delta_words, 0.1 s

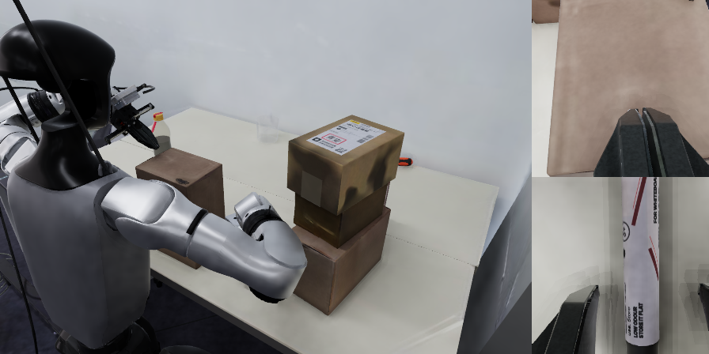R -30 572 592, -19 94 30, 84 -1 55, 41. L -233 352 724, 74 51 -43, -59 18 -79, 0. Camera 595, 0 51 86, 100 -1 0

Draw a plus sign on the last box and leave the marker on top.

R left 3 down 6 tipaway 0 close 1 L right 0
